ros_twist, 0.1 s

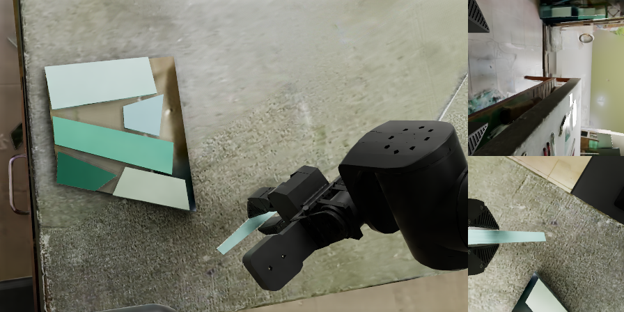R 193 -318 79, -1 0 -100, 85 53 -1, 19. L 584 235 75, 94 -14 -30, -15 -99 1, 108. Camera 158 -1 845, 16 -34 -93, -13 -94 33

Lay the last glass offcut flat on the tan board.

right_twist: {linear: {x: 0.198, y: 0.130, z: 0.006}, angular: {x: 0.02, y: 0.04, z: 1.48}}
right_gripper: {position: 0.007}
left_twist: {linear: {x: 0.000, y: 0.000, z: 0.000}, angular: {x: 0.00, y: 0.00, z: 0.00}}
left_gripper: {position: 0.108}
